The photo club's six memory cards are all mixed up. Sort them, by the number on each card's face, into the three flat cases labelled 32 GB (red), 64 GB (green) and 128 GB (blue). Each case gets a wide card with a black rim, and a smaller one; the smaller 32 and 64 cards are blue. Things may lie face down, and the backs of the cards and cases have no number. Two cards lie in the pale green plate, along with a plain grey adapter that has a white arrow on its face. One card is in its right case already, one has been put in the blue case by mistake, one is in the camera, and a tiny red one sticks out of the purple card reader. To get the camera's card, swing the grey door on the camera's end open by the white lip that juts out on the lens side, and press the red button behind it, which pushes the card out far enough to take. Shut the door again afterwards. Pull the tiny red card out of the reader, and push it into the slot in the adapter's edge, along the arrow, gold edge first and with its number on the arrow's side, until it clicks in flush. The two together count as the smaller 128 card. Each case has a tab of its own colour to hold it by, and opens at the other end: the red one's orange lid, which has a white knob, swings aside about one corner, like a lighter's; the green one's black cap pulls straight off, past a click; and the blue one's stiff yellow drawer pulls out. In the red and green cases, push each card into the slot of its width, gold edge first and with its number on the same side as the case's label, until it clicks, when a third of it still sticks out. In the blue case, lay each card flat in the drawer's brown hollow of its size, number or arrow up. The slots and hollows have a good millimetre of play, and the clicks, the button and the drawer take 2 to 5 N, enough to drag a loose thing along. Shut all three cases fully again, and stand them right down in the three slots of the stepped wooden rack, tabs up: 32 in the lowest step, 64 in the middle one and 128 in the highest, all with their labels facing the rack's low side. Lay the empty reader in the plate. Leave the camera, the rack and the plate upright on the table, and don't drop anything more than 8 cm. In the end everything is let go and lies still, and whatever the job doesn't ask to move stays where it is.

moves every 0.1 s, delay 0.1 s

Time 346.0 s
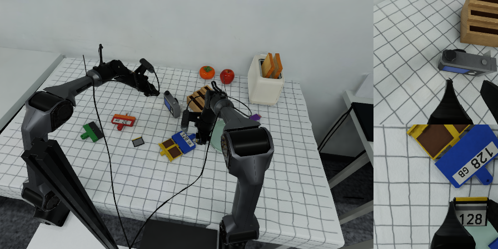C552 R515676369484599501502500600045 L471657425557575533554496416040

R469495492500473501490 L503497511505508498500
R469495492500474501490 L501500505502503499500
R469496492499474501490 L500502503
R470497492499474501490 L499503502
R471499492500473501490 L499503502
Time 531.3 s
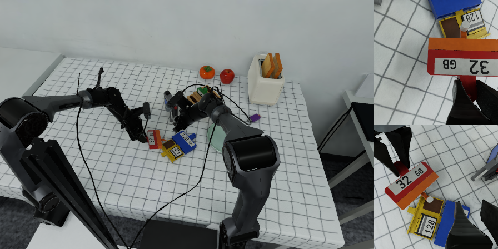C552 R493661379447579531553503585028 L463673368540591486521476405020

R480503482487485518500 L502498499
R482503483489486518500
R487501487492489514500
R490502491494492510500
R493502493496495508500
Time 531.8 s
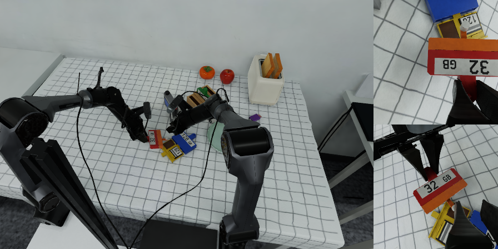C552 R487664374429570512538523590028 L464673368541590486521476405020

R494503494496496506500
R495504494496496506500
R496505492496496505500
R496506492496497504500
R497506492497498503500
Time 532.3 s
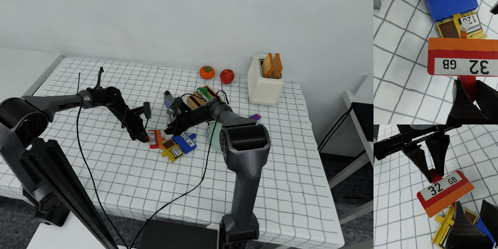C552 R485666374425566509534526590028 L464673368541590486521476405020

R498505493497498502500
R499503494497498502500
R499501495498498502500
R499500495498498502500
R499500495498498502500
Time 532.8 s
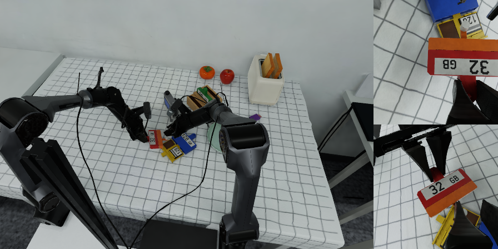C552 R484667373425565508533527590028 L464673368541590486521476405020

R499500494497498501500
R500500495
R500500496
hold
hold
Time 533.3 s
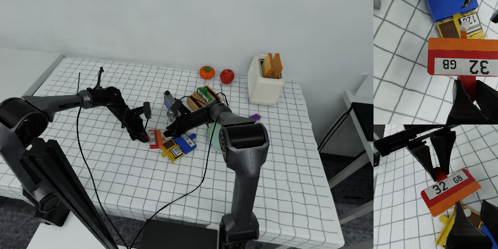C552 R484667372424564506531529590028 L464673368541590486521476405020

hold
hold
R499506499500500502500
R498511499500501504500
R498510499500501504500
